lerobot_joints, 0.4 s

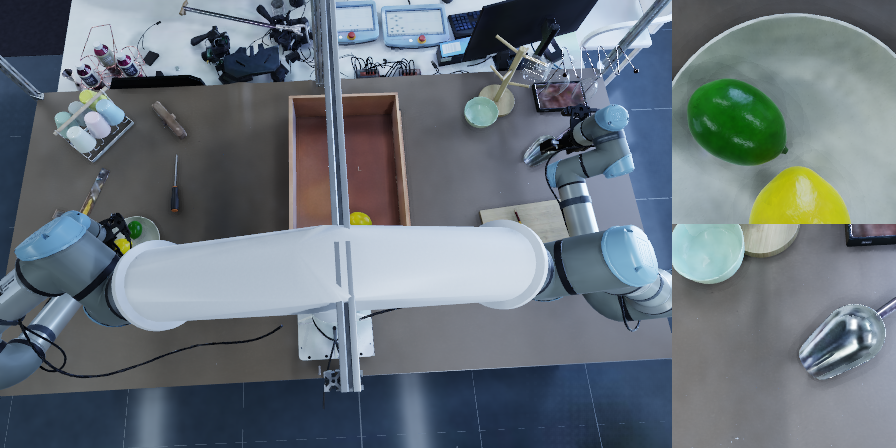R joints 91 -95 100 -80 137 11, 490 -787 241, 17 5 -99, -3 -100 -5, 88. L joints -56 -65 -91 -145 -126 16, 295 772 41, 0 0 -100, -87 -49 0, 86. Camera -170 -5 1633, 31 -1 -95, -6 -100 0
{"right_j1.pos": 90.9, "right_j2.pos": -95.5, "right_j3.pos": 99.6, "right_j4.pos": -80.3, "right_j5.pos": 136.6, "right_j6.pos": 11.1, "right_grip.pos": 100, "left_j1.pos": -56.2, "left_j2.pos": -65.2, "left_j3.pos": -91.0, "left_j4.pos": -144.5, "left_j5.pos": -126.5, "left_j6.pos": 16.2, "left_grip.pos": 98}

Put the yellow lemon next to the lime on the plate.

{"right_j1.pos": 90.9, "right_j2.pos": -95.5, "right_j3.pos": 99.6, "right_j4.pos": -80.3, "right_j5.pos": 136.6, "right_j6.pos": 11.1, "right_grip.pos": 100, "left_j1.pos": -57.1, "left_j2.pos": -64.8, "left_j3.pos": -91.9, "left_j4.pos": -143.6, "left_j5.pos": -127.0, "left_j6.pos": 17.2, "left_grip.pos": 98}
